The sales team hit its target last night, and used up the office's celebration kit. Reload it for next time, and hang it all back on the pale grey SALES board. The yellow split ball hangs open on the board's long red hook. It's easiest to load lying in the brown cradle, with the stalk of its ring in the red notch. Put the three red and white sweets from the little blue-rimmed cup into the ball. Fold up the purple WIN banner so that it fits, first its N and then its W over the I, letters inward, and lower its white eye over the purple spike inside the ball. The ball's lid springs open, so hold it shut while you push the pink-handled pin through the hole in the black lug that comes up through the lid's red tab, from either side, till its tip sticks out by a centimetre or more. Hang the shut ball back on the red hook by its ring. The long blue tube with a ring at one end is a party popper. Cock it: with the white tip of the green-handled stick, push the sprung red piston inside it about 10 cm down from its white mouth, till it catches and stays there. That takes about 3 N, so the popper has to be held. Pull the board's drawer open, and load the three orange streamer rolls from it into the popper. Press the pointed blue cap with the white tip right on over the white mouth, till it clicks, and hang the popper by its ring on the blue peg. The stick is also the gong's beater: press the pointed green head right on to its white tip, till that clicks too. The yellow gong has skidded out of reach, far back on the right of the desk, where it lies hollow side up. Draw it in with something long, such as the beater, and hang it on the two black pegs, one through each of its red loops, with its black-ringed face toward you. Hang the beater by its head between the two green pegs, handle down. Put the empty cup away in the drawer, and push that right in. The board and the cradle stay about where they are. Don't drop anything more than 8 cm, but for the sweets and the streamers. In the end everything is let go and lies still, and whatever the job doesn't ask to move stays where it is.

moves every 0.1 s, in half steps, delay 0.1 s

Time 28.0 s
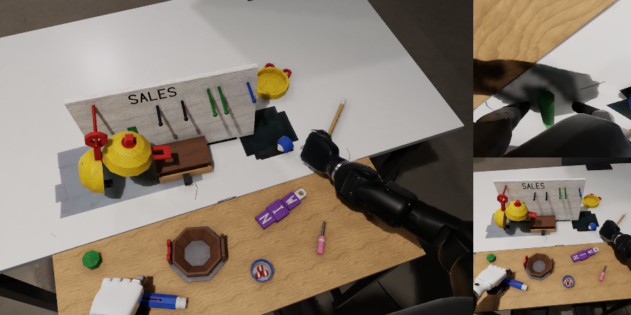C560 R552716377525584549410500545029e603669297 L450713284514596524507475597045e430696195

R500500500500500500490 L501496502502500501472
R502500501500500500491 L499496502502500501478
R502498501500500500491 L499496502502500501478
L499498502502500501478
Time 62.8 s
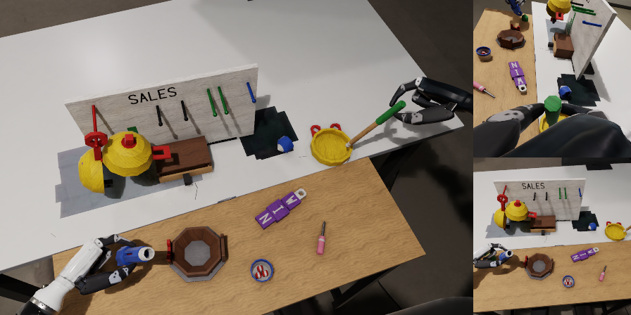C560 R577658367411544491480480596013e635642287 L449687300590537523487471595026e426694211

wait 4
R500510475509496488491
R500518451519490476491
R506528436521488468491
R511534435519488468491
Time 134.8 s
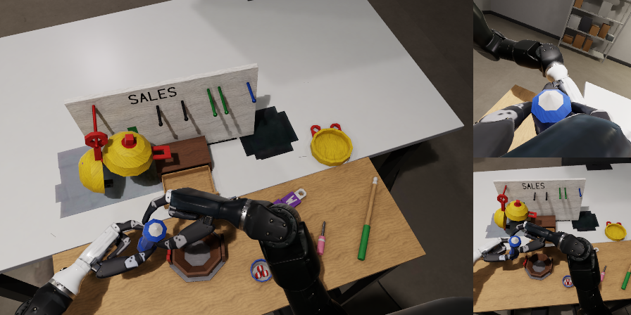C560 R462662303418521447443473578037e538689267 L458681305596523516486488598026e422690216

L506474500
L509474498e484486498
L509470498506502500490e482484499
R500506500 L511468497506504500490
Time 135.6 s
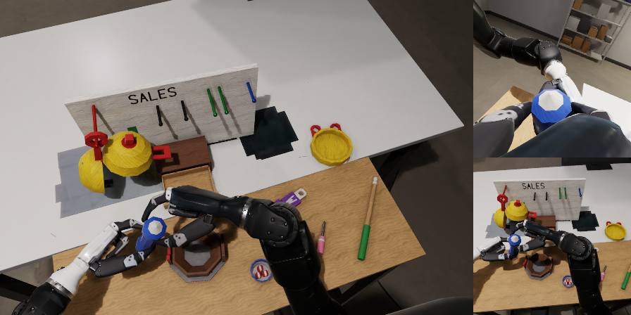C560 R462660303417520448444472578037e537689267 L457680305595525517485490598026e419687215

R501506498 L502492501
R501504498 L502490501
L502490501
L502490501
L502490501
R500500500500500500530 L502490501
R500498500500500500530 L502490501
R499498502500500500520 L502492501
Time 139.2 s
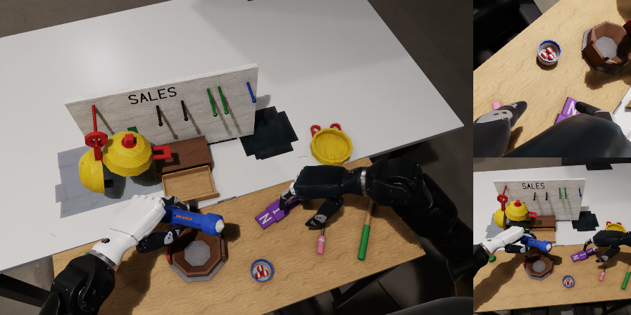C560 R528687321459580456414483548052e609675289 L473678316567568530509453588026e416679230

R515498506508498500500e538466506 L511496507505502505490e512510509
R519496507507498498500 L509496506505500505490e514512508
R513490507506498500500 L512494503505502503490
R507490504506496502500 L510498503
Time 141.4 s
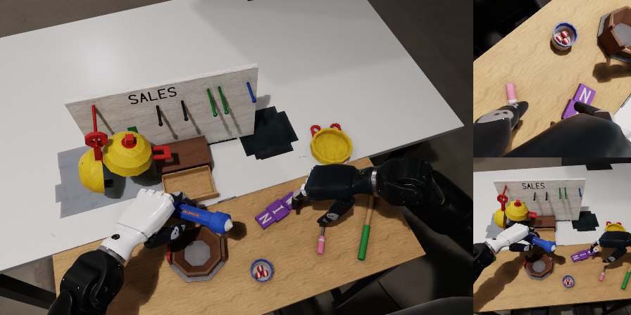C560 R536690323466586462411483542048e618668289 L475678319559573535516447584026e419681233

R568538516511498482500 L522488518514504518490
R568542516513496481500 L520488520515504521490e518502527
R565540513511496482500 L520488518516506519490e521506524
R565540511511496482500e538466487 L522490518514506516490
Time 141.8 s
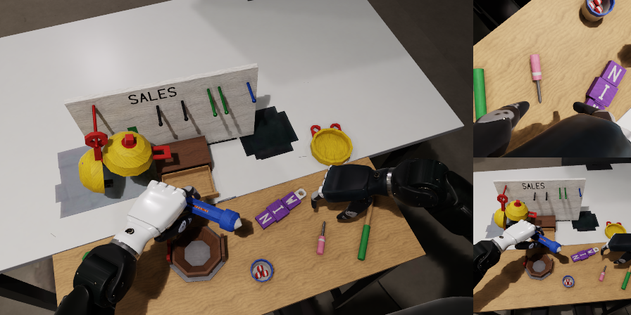C560 R548696327476593470408488537047e624665286 L479677322549577541526442577026e421681237

R569540514513494483500e540460488 L520492520516506519490
R573538515511494480500 L518492519514506518490
R545522510505500487500 L521490522517506521490
R518512501 L523488529523506524490
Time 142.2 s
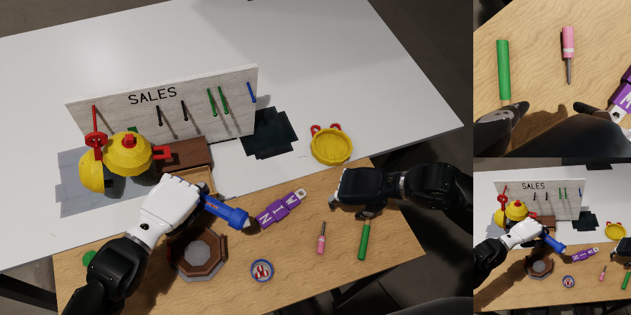C560 R559702329487596477406495533047e630660284 L482677326539579547538439570026e423680242

R505508497e511472505 L527486530522510526490
R504506499e513466507 L528488528522510526490
R510500503 L527486530524510527490
R505496505 L527488530522510526490
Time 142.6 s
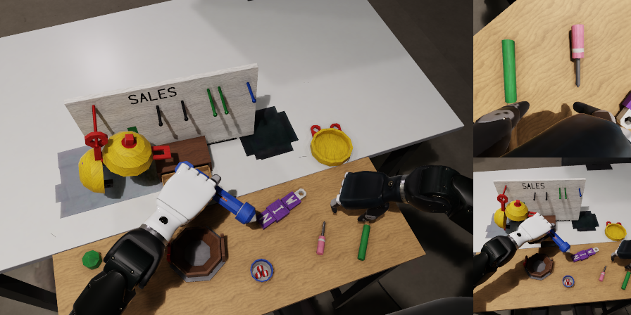C560 R560704329488597477406497533047e632656285 L486676331526577558553438558026e425677247

L527488532522510526490
R501504498e506472508 L527488532524510527490
Re508466508 L527488532522510526490
R504498501 L527488530522512526490
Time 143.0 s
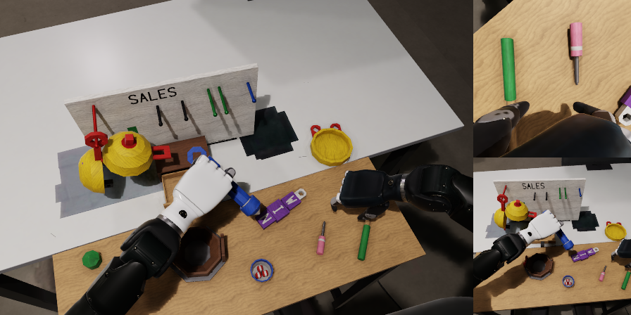C560 R560704329489597477406497533047e632655285 L491675337516571568569443544026e427674253

R499496502 L527488532522512526490
L527490532522510526490
Re504476507 L527490532523512529490
Re504472507 L527490530522512528490e507462535
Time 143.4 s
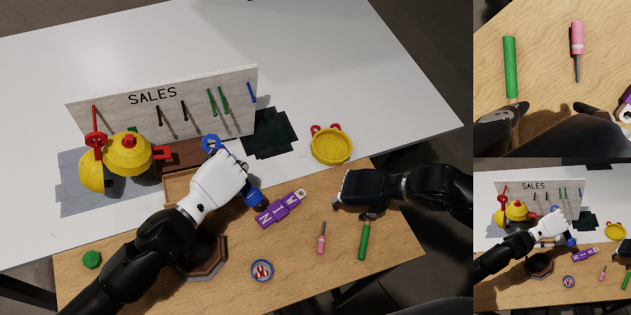C560 R560703329489597477406497533047e632652286 L495674343507562578583452530026e429670259

R503498503 L525490531522512526490e507458535
L524486535524512527490
L521488537522510526490
L524490535522512526490
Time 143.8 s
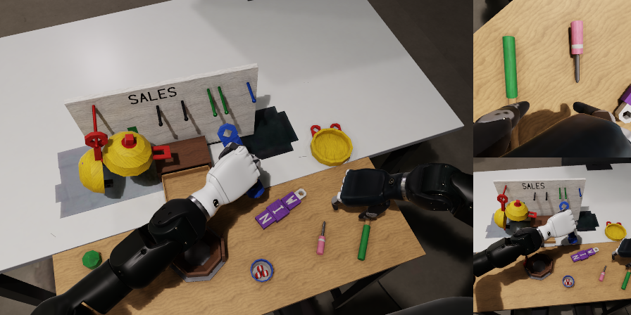C560 R561703329489597477406497533047e633649287 L500674349503551586593467516026e431665265

Re502476507 L524492533522514528490
Re504474507 L524496533522512528490
R503498503 L524494535522512528490
L524496535520512526490e522460533
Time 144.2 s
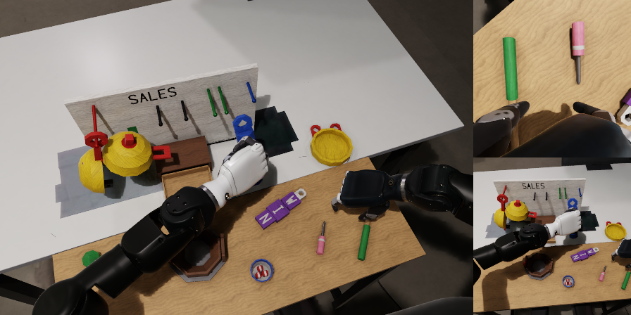C560 R561704329489597477406497533047e633647288 L504675355502538593599485504026e435660270

L521494537520512526490e525460531
R501504498 L518490536522512526490
Re503478505 L514488524514508516490
Re502478507 L507492520507504506490
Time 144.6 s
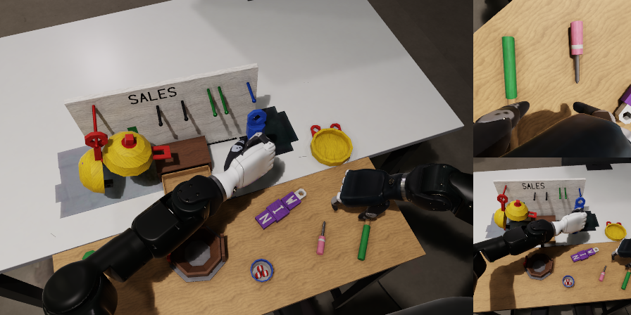C560 R560704329489597477406497533047e633646288 L508676361504526596600503495026e440655275

R503496503 L501494519
R499496502 L499496520504500501490
L499496518
L502494517504502501490
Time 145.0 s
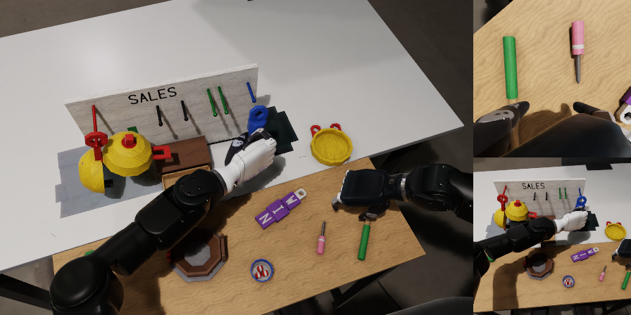C560 R561703329489597477406497533047e633644289 L508676364504525597600506494026e442654277

L502494517
Re500482506 L500494515506500502490
Re500482506 L502492509
L501494504
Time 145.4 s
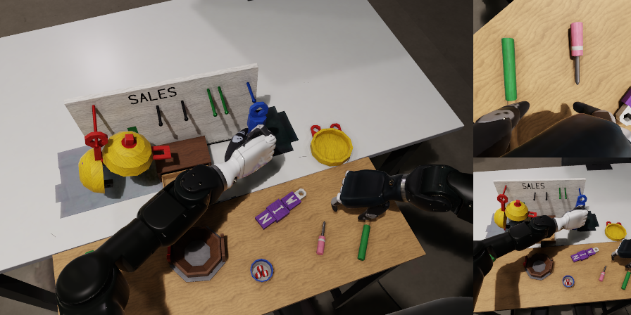C560 R561704329489597477406497533047e633643289 L508676367504523597600508494026e444653278

R498498501 L501492502
R501502498 L501492502
L501492502
L499492502
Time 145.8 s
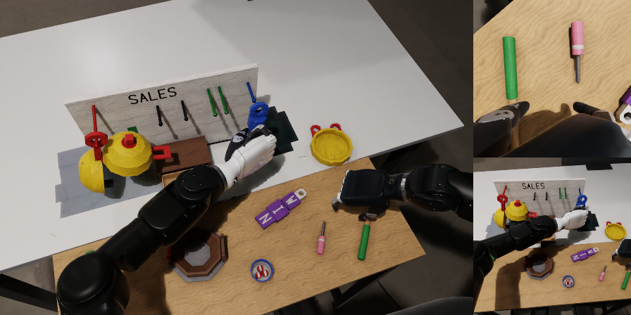C560 R561703329489597477406497533047e633642289 L508676367504523597600508494026e444653278

L499494502
hold
hold
hold
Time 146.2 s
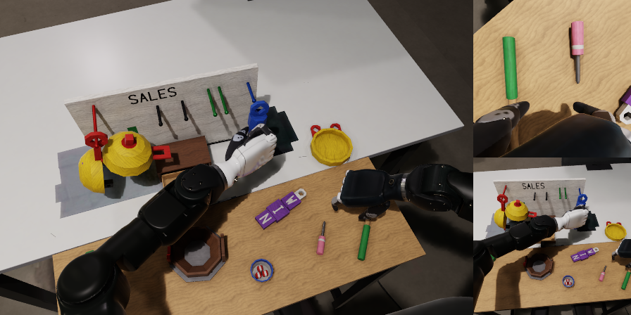C560 R561704329489597477406497533047e633642289 L508676367505522597600507494026e445653278

hold
L497502505
L494504509500496500490
L494504507
L498502508502496501490
L493504511
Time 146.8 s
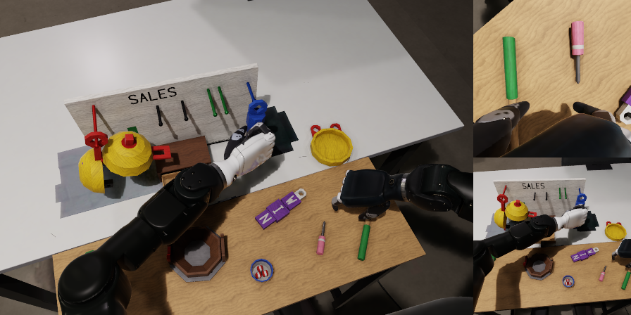C560 R561704329489597477406497533047e633642289 L507676368503522598600508495026e445653278

L496506507
L499504502
L502502499
hold
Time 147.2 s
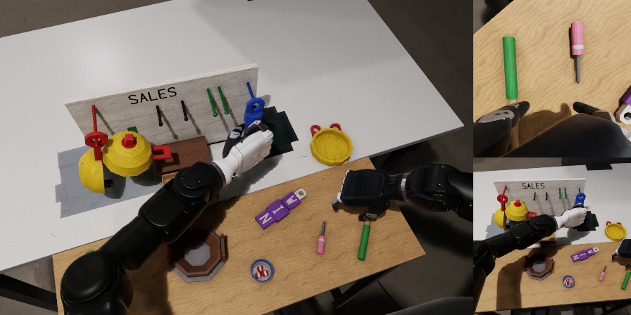C560 R561704329489597477406497533047e633642289 L506676370502521598600508497026e446653278

hold
L501504504500498500490
L499504510502496501490
L500504515
L501504511
L501504511
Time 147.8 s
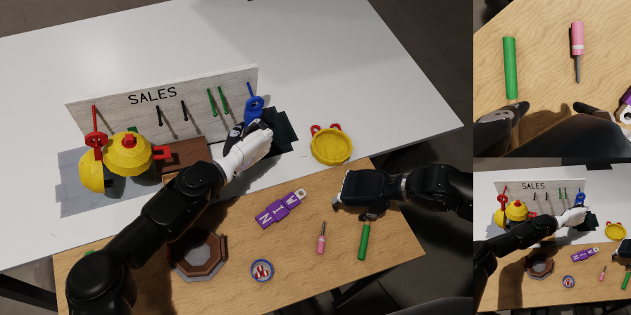C560 R561704329489597477406497533047e633642289 L506677372500520598600508498026e447654279

L501504511502500501490
L501504513
L502504509
L502504509
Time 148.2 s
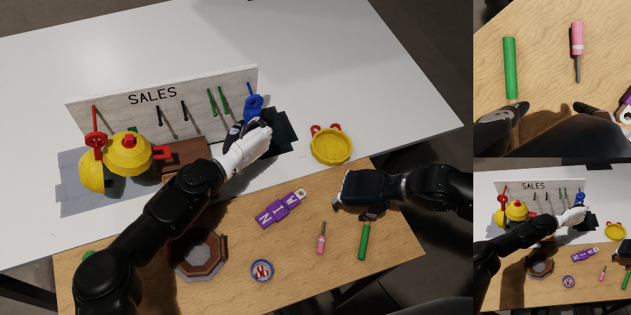C560 R561704329489597477406497533047e633642289 L505678374500520598600508499026e450654279

L501504511
L501506513
L502504509
L501502511502500501490
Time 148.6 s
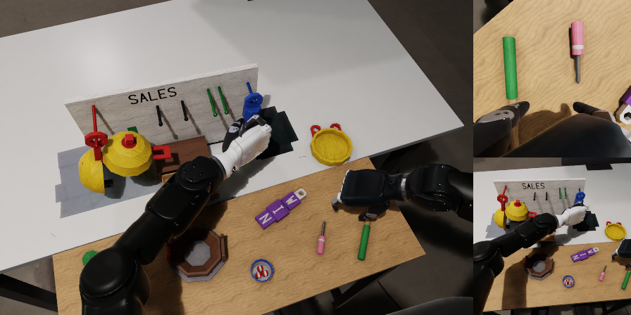C560 R561704329489597477406497533047e633642289 L505679376500520598600508499026e452654280

L501500513504500499490
L498500514
L500500508
L500502508502498501490
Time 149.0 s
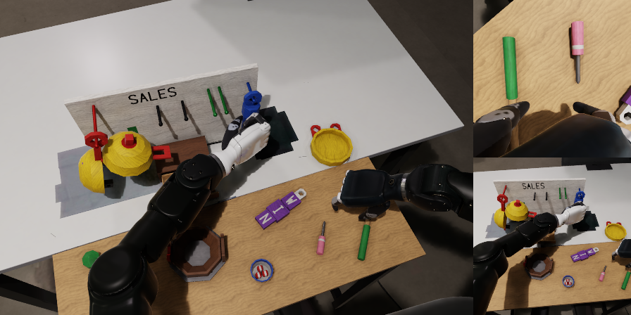C560 R561704329489597477406497533047e633642289 L505680378500518598600508499026e455655281

L499506510
L502506509
L503504503
L504502499
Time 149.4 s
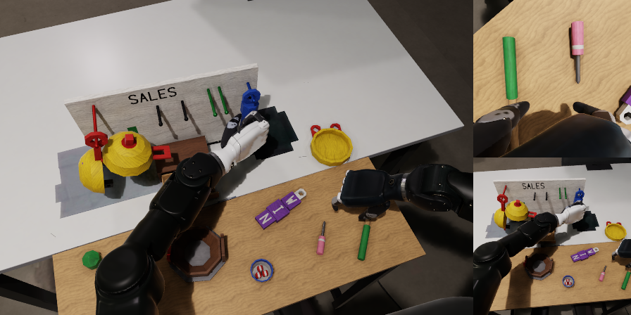C560 R561704329489597477406497533047e633642289 L504680380499517599600508500026e457655281

L502502499
hold
L500504500
hold
L504502499
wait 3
L502500499500502500514
L501500498500502500508
L500502500
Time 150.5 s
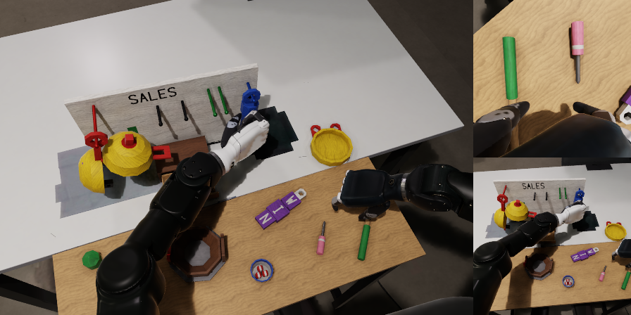C560 R561704329489597477406497533047e633642289 L504680380499517599600508500026e458655281

hold
hold
hold
hold
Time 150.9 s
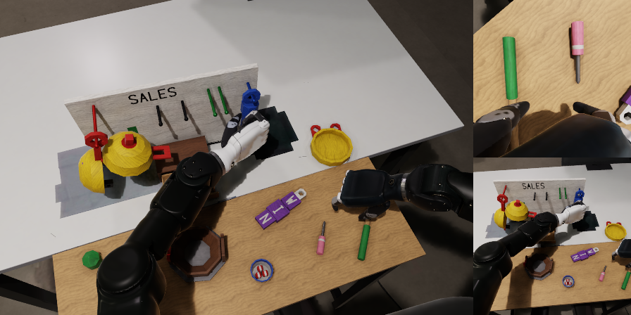C560 R561704329489597477406497533047e633642289 L504680380499517599600508499027e458655281

hold
L500500500502500501529
L500500500502500501529
L498500501500498500515
L496498501500498500505
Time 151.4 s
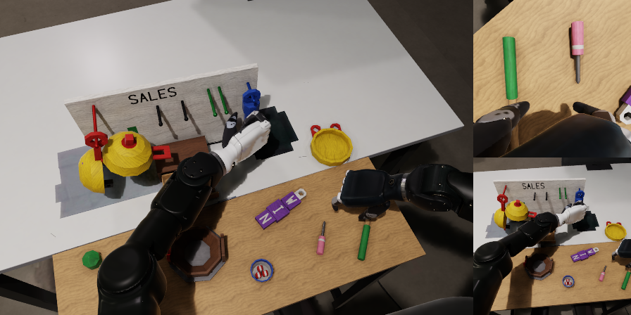C560 R561704329489597477406497533046e633642289 L505680380500516599600508499050e458655281

L496498501
L496500501
L496500501
L496494474
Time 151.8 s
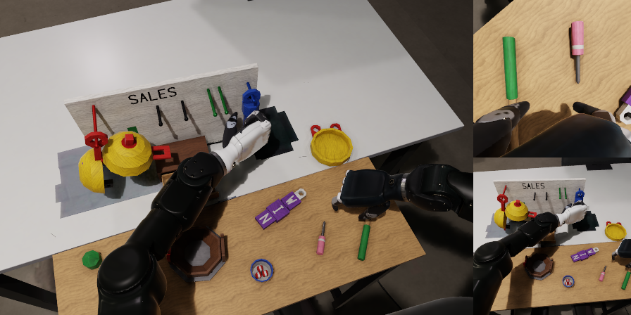C560 R561704329489597477406497533046e633642289 L505680380500516599600508499051e457655281

L497488448
L488492437
L477498438498498499500
L464506447491490487500
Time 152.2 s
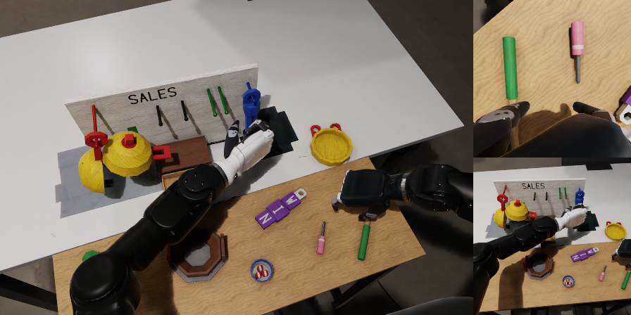C560 R561704329489597477406497533046e633642289 L506677371499516599600508500051e447656278

L456512455485484478500
L448518462482480473500
L446522463483480471500
L446524463483480471505
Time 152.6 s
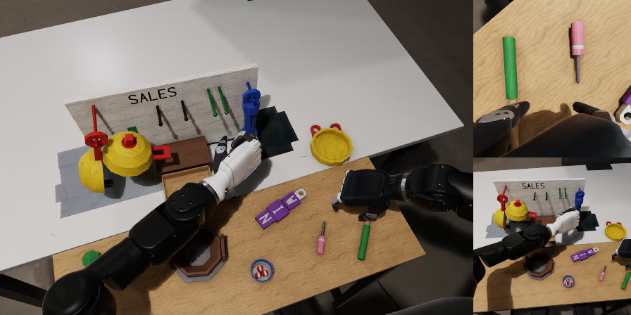C560 R561704329489597477406497533046e633642289 L498678362492525597599493510051e437660271

L444524463480480472505
L446520463483480471500
L446518463485478471500
L446522461483478471500
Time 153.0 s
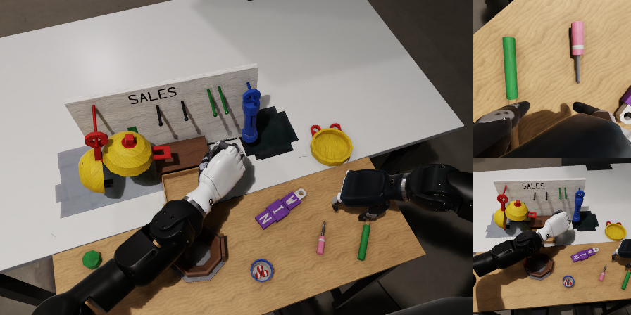C560 R561704329489597477406497533046e633642289 L489681355485538591594476526052e431666264

L448522462483480471500
L446518463485480471500
L446520463483478471500
L446520463483478471500
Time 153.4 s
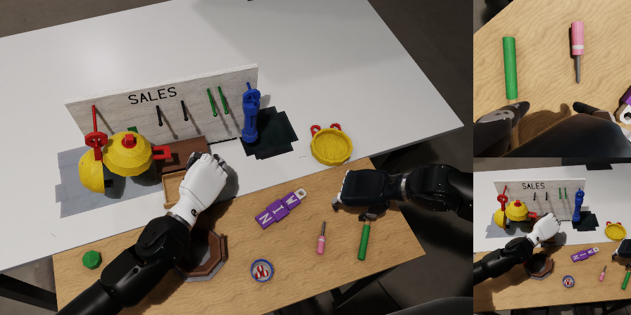C560 R561704329489597477406497533046e633642289 L479684349482552584582462542052e426671256

L447518464484480473500e486536449
L446518463484480473505e491536448
L448524460481480470505
L448524460483478471500
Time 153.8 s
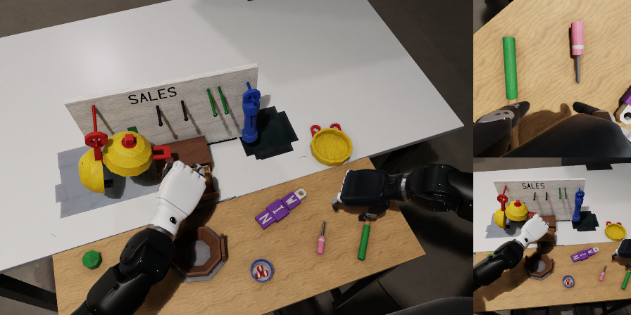C560 R561704329489597477406497533046e633642289 L470687342482564574567452557053e423676247

L446518463485478471500
L448518462483480471500
L446518463482478473500e500530452
L446516463484478473500e508534454
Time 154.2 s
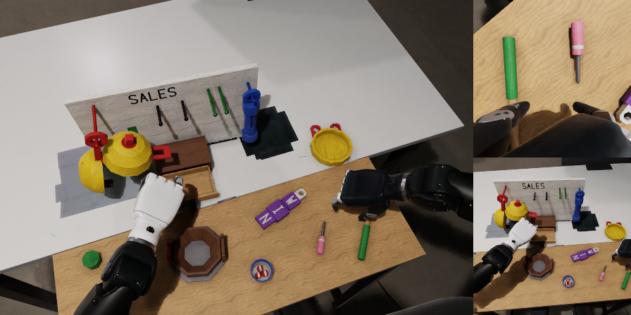C560 R561704329489597477406497533046e633642289 L460690335486576564547448571054e421680239

L454520461483480469500
L457522460483482471505
L450518462485480471505
L446516463484478473500e510526463
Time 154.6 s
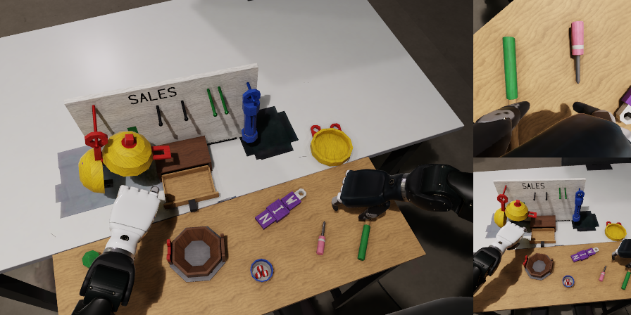C560 R561704329489597477406497533046e633642289 L451693328495584553526450582055e421684232

L446518463484478473500e517528465
L456518464485480469500
L458520462483480471500
L451516465485478471500
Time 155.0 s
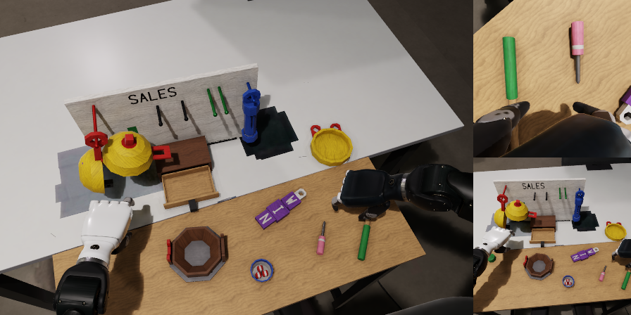C560 R561704329489597477406497533046e633642289 L441696321505590543504456590055e422688226

L447514464485478471500e514518479
L446516463482478473500e519520482
L455516466485480469500
L476512479492490481500
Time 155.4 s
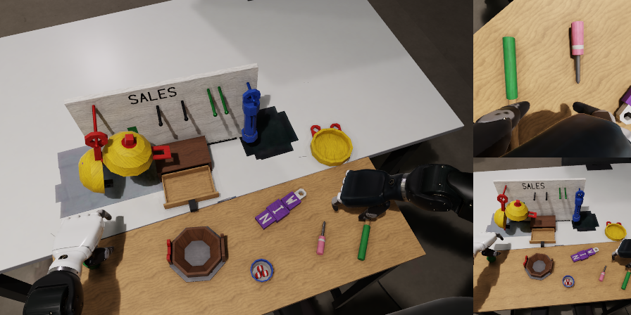C560 R561704329489597477406497533046e633642289 L431698315515592536485466593055e423689222

L472510480491488485505
L473510478490488481505e507508496
L466508479490486483500e509508496
L485506488495492488500
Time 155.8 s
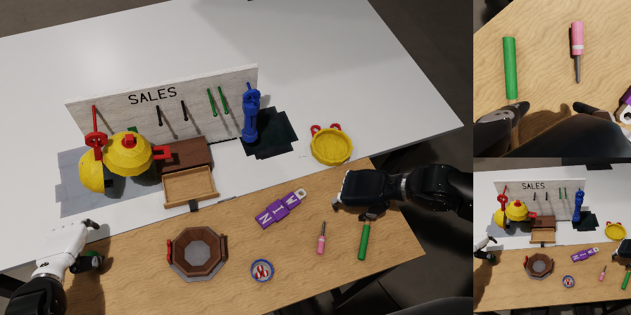C560 R561704329489597477406497533046e633642289 L425700310525592531472476593057e424690220

L492506490496496491500
L490506489495494488500
L487506488495492488500
L486504490496494491500
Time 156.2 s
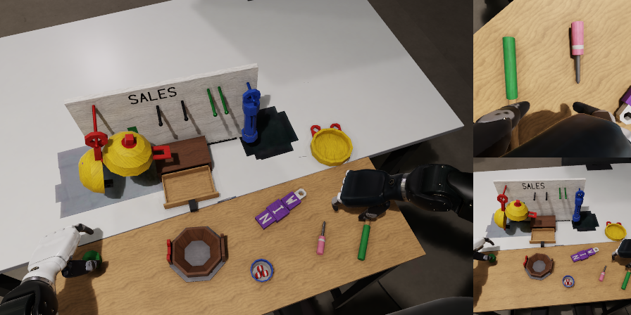C560 R561704329489597477406497533046e633642289 L422701308530591529467482592057e424691220

L486504490496496493500
L485506488494494492500
L485504488494494492500
L489502493497496495500
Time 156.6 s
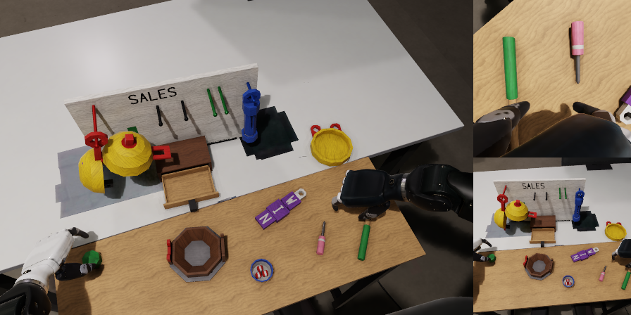C560 R561704329489597477406497533046e633642289 L420702307534590527463486592057e424690219

L495500497
hold
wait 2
R526508488 L499516496501498498500
R549518478 L500532494501496498500
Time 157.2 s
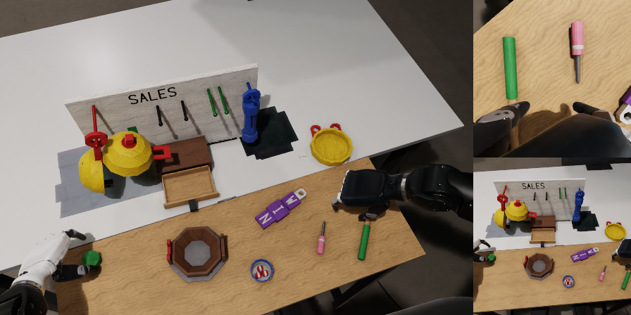C560 R561703329488597477406496533046e634642289 L419702306534590527461487591057e423690218

R546520481 L500528494
R544522481 L503528495
R540522480 L502528499500498500500
R542524480 L502528499
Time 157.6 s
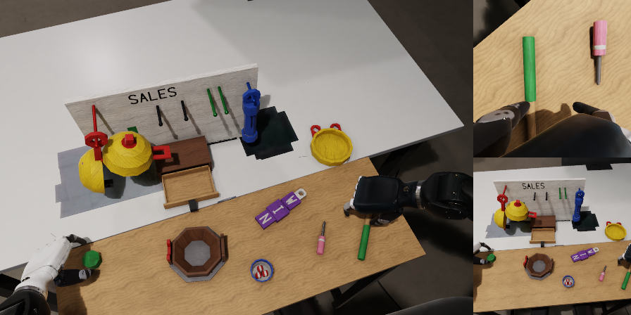C560 R568706326488597478406495533046e638640285 L418707305534590528459488590057e425692216

R529528485e508488494 L504528499
R515530491e499492502 L504526499e524516502
R509524498 L504524499e524516504
R501514504 L508514502501500498460
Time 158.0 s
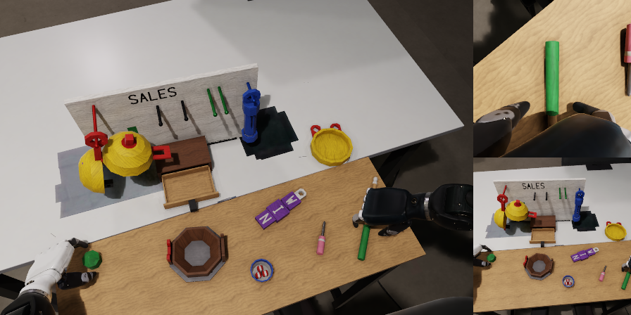C560 R573712323489596476406497533046e640639283 L418712305534590528458488590057e428694215

R498516501 L504508501500500500460
R496520499 L502502501500500500464
R497520497 L502502501500500500469
R499520498e491498510 L501502502500500500469
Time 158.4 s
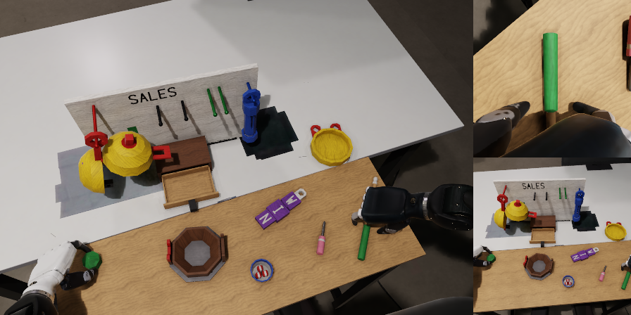C560 R573713324489597478406497533046e639640283 L418713304534590528458488590035e429695216

R499514498e493490513 L501502502500502500469
R498504501500498500460
R497504503502500501460
R498504499500498500487
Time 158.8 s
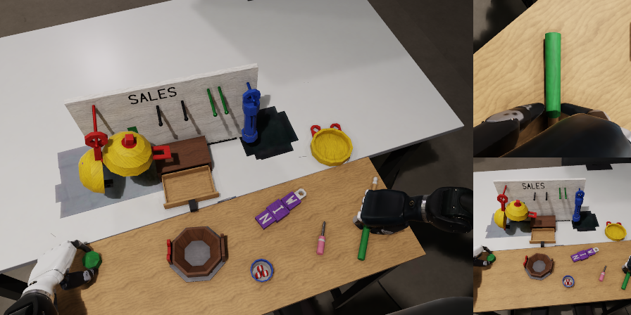C560 R574716323489597477406497533015e638639284 L418713305534590528458488590035e429695216

R496502499500498500490
R496502499500498500490
R498502499500500500490
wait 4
R496472499 L504470499
R492444498 L509442498
R489444503514490502490 L525428500511510505490
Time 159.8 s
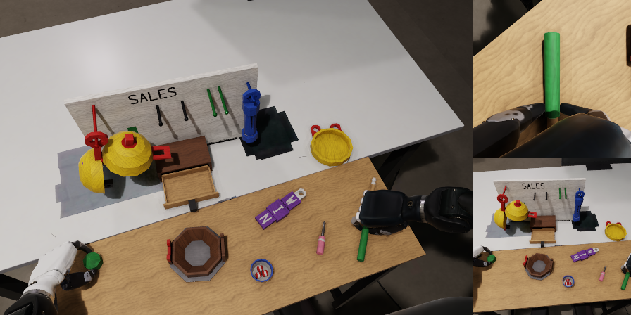C560 R572714322489596476405497532014e638639285 L420712304536590526458491590035e429695216

R487456509526482503490 L536426503521522507490
R491476504517488505490 L529452499515518504490
R487480501517488505490 L528458497514516504490
R483480502524484504490e502484501 L541452494515522504490
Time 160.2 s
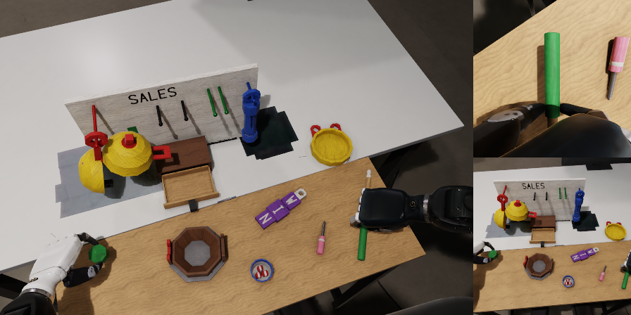C560 R569707322489598487403492522014e639635284 L427700305537588530469481593035e427693216

R482482497517486505490e499482502 L536456495515520506490e481488487
R486484498518486503490 L534456495515520506490e474484487
R481478503524484502490 L541454492515522506490
R484482500518486503490 L536458495513518505490
